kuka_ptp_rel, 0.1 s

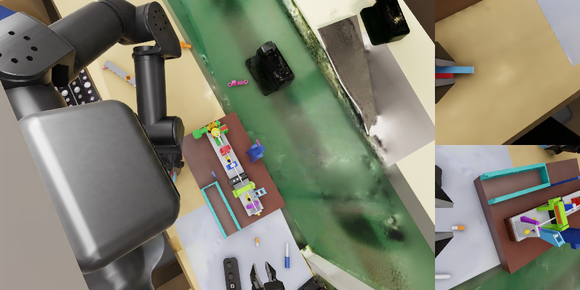R joints -38 -101 97 -120 -32 -6 19, 197 -328 150, 21 55 -81, 94 -35 0, 29. L joints -57 32 -129 -128 20 58 -8, 86 74 21, -14 -21 -97, -85 52 1, 14. Camera 192 -67 973, 8 16 -98, 88 -48 0

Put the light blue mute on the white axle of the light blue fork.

R: PTP_REL {A1 -0.29, A2 0.23, A3 -0.56, A4 -1.11, A5 0.02, A6 1.08, A7 0.55}
R: GRIP(30.5)
L: PTP_REL {A1 -0.13, A2 2.24, A3 0.82, A4 -3.21, A5 0.64, A6 -0.05, A7 0.99}
L: GRIP(0.3)
